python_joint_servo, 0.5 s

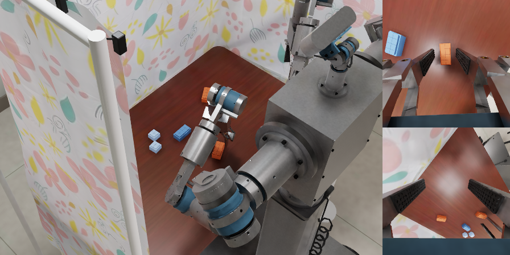R joints 138 -106 -58 -116 -59 140 72, 330 -394 161, -1 1 -100, -70 72 1, 92. L joints 46 104 -25 -89 -34 100 -12, 353 -35 63, 12 -25 -96, -91 -41 0, 49. Camera -325 840 1463, 43 -47 -77, -73 -68 0
right.servo_j([2.416, -1.858, -1.008, -2.022, -1.033, 2.441, 1.256])
right.gripper.move(0.092)
left.servo_j([0.802, 1.817, -0.444, -1.548, -0.601, 1.752, -0.211])
left.gripper.move(0.049)

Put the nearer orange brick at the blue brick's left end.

right.servo_j([2.422, -1.858, -1.011, -2.020, -1.037, 2.444, 1.257])
left.servo_j([0.834, 1.769, -0.389, -1.532, -0.589, 1.665, -0.219])
left.gripper.move(0.050)
